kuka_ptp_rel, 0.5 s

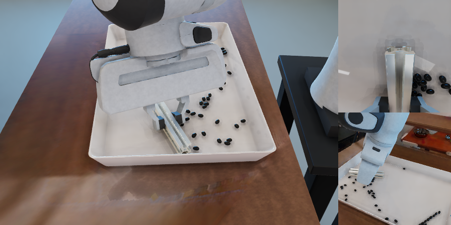R joints 6 18 9 -155 61 157 63, 317 96 21, -17 35 -92, -89 -45 -1, 20. Camera 291 523 398, 5 -76 -65, -100 -7 1

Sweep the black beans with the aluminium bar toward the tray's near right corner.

PTP_REL {A1 2.00, A2 -1.74, A3 0.94, A4 -5.30, A5 -10.45, A6 -0.15, A7 -7.17}
GRIP(0.0)
